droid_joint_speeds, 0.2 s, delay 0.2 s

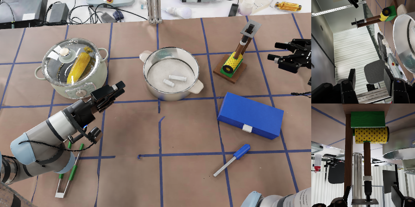R joints 48 -73 115 -122 -22 -281, 629 -419 209, 57 74 -36, -79 61 0, 61. L joints -75 -114 -143 63 24 117, 476 112 260, 63 -77 -10, 12 22 -97, 45. Camera 174 -15 800, 41 3 -91, -2 -100 -5

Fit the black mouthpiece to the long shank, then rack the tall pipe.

done
